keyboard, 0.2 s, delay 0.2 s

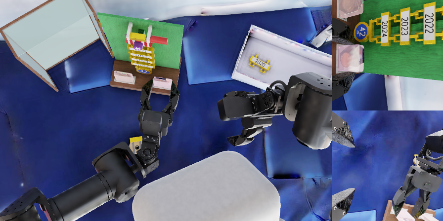R 162 1005 156, -38 92 -6, -15 0 99, 82. L -11 1075 289, 16 31 94, 99 -1 -17, 52. Camera 1132, 0 98 19, 100 0 0

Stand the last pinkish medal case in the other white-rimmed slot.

R> x18 L> f1 z13
